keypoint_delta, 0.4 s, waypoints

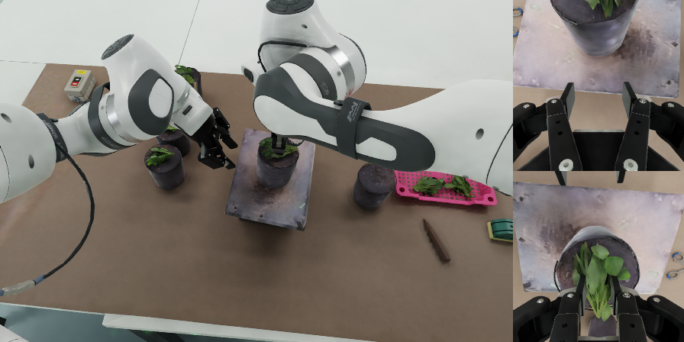R 45 651 492, 0 100 0, 10 0 99, 26. L -64 692 497, 50 87 -4, -8 0 -100, 55. Camera 864, -1 84 55, 100 1 0

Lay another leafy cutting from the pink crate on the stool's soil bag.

R499504497501499504499499496 L501500499498500497499500506
